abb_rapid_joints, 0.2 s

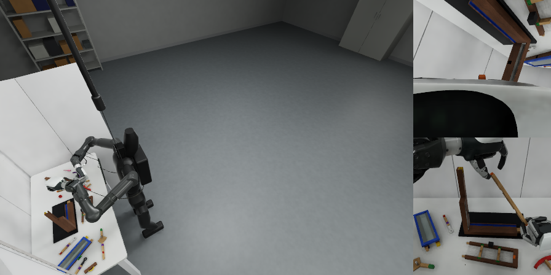R joints -51 -59 62 -7 -119 4 -51, 423 -96 219, 82 44 -36, -56 76 -34, 9, tips -57 138 170, -52 169 164, -41 122 106, -58 127 97, -85 124 93. L joints -77 38 -40 -17 24 19 -51, 468 9 387, 31 -20 -93, 56 -76 34, 34, tips -5 125 186, -6 179 181, 5 124 115, 24 130 113, 45 130 116. Camera -29 1224 1692, -37 -59 -72, -84 53 0
T_ROB_R: MoveAbsJ [-51.0,-59.2,62.0,-7.4,-119.3,4.1,-51.1], vmax, fine, tool0;
T_ROB_R: g_MoveTo 8.6;
T_ROB_R: Set_thumb [-56.6,137.9,170.2];
T_ROB_R: Set_index [-51.8,169.0,164.3];
T_ROB_R: Set_middle [-40.7,121.9,105.7];
T_ROB_R: Set_ring [-58.5,127.2,97.2];
T_ROB_R: Set_little [-85.2,123.8,92.6];
T_ROB_L: MoveAbsJ [-76.9,38.3,-39.8,-16.9,23.9,19.2,-51.2], vmax, fine, tool0;
T_ROB_L: g_MoveTo 34.2;
T_ROB_L: Set_thumb [-5.3,124.6,186.4];
T_ROB_L: Set_index [-5.6,179.2,180.7];
T_ROB_L: Set_middle [4.7,123.7,114.6];
T_ROB_L: Set_ring [23.5,129.6,112.7];
T_ROB_L: Set_little [44.6,130.3,116.5];

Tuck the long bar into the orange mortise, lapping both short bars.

T_ROB_R: MoveAbsJ [-50.9,-59.2,61.9,-7.8,-119.4,4.1,-50.7], vmax, fine, tool0;
T_ROB_R: g_MoveTo 0.0;
T_ROB_R: Set_thumb [-56.7,137.8,170.3];
T_ROB_R: Set_index [-51.8,168.9,164.3];
T_ROB_L: MoveAbsJ [-75.8,37.8,-39.9,-16.8,25.0,18.8,-50.8], vmax, fine, tool0;
T_ROB_L: g_MoveTo 31.3;
T_ROB_L: Set_thumb [-5.3,124.5,186.4];
T_ROB_L: Set_index [-5.6,179.3,180.7];
